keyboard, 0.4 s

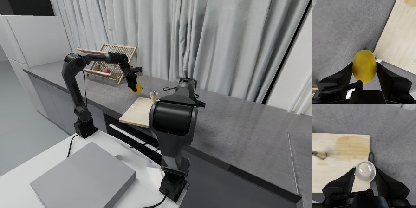R 157 396 614, 18 82 55, 95 -1 -30, 46. L -141 413 913, 29 93 21, 5 20 -98, 58. Camera 499, 0 51 86, 100 0 0

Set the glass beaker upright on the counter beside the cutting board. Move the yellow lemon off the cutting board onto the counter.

R> d33 f2 s30 e9 x12 L> a35 f1 w41 q9 x12
